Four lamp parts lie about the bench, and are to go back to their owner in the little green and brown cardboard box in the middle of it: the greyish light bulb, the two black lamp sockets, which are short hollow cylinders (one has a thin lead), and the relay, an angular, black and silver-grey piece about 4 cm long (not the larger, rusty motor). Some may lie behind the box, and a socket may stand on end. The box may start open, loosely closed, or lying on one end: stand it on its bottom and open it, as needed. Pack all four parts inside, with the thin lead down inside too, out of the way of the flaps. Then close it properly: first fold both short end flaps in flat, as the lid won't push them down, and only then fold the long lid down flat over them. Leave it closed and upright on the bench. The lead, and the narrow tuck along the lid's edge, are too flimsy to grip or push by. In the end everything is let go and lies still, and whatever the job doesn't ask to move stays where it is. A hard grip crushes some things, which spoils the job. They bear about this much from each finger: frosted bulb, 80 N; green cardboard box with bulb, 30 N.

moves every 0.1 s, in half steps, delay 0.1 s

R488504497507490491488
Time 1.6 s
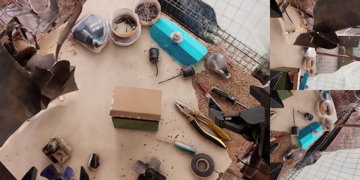C569 R558670313476558578595499530108e613651198 L454669269499526597600499501108e464618129

R476510495516480484488
R462520483514472482478
R462526477513472479484
R466522480515474480479
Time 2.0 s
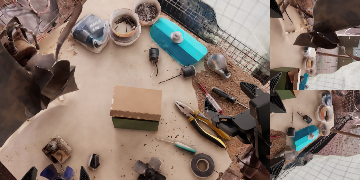C569 R554670313472550582588481543088e624643199 L454669269499526597600499501108e464618129

R464524479513474479485e560446534
R466522480513474479480e553450541
R470516482515474480486
R468516478515474480480
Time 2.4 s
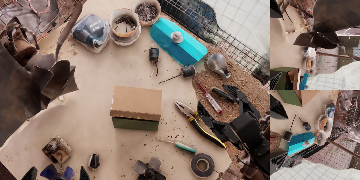C569 R547673310464545582576463554066e634633206 L454669269499526597600499501108e464618129

R469514476515474480486
R467512476517474480481
R467510476517474480487
R467510476515474480485
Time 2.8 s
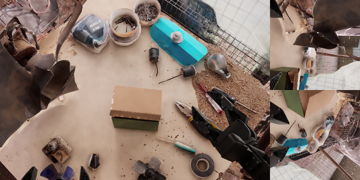C569 R541674306456540580558445560045e639627213 L454669269499526597600499501108e464618129

R466508478516474482490
R466508478516476482489
R466512478515476480493
R464508477517476480494
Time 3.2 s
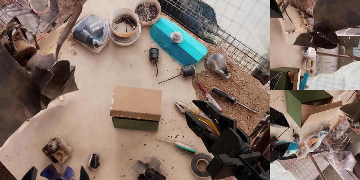C569 R535675302448537577541432561033e641625219 L454669269499526597600499501108e464618129

R464508477517476480500
R466510478514478482500
R474510485512482485500
R479510487509484489500
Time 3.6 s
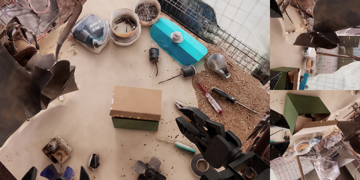C569 R527676298440536571519420557029e640626223 L454669269499526597600499501108e464618129

R489504493505492493500
R491504495505494495500
R485500492507492495500
R487506492505492493500
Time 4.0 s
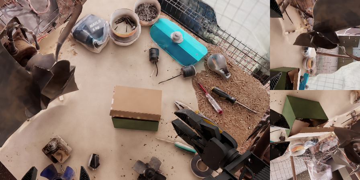C569 R524676296437536569511416553029e640626224 L454669269499526597600499501108e464618129

R489506493505492495500
R489504495505492495500
R489506493505492493500
R495502495502496496500
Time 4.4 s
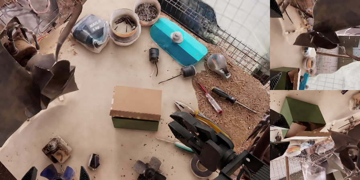C569 R522677295435536567504414550029e639627225 L454669269499526597600499501108e464618129

hold
hold
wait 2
R486502514
R472504529
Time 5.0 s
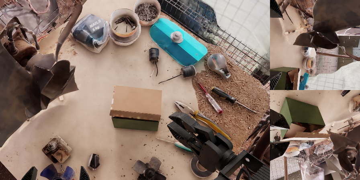C569 R521677295435536566503414551029e638628225 L454669269499526597600499501108e464618129

R467502538502504500500
R467502538
R474504527
R485504520
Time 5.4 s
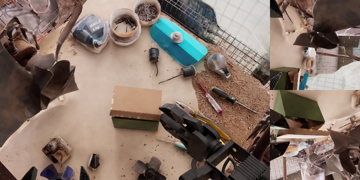C569 R515678302436536567504414550029e633637226 L454669269499526597600499501108e464618129

R488504513500500500495
R488504513498500500495
R493502507500500500488
R498500504500500500488
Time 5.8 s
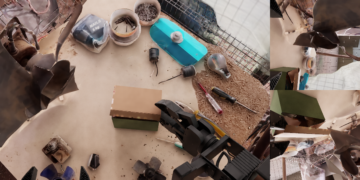C569 R513679305436537567504414550023e630639227 L454669269499526597600499501108e464618129

R498502500500500500488
R498500502500500500490
R500500500500500500492
R500500500500500500494
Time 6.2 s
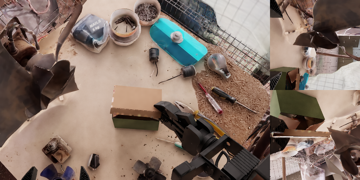C569 R513679305436537567504414551009e630640227 L454669269499526597600499501108e464618129

R500500500500500500495
hold
hold
hold
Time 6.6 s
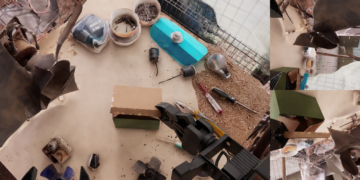C569 R513679305436537567504414551002e630640228 L454669269499526597600499501108e464618129

hold
R501494506484500502504
R501486512469500504500
R502478516466500502500
R502478516466500502500
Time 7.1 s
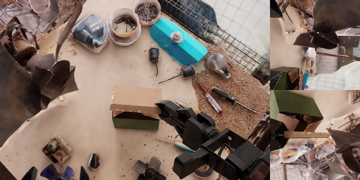C569 R513677306435547559505425566002e630639230 L454669269499526597600499501108e464618129

R504480519465502504500
R503480523465502504500
R503482523463500504500
R503484525465500504500
